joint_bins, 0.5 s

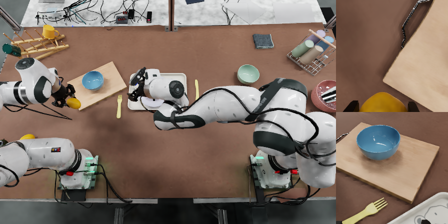R joints 79 34 -13 -105 16 186 -4, 353 214 212, 39 63 -67, 86 -52 1, 80. L joints 2 -23 8 -168 8 145 -58, 318 583 128, -1 2 -100, 87 -48 -1, 52. Camera -97 20 1040, 36 1 -93, 0 -100 -1

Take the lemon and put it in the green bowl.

128 128 128 128 125 128 131 228 107 136 104 140 113 123 100 33
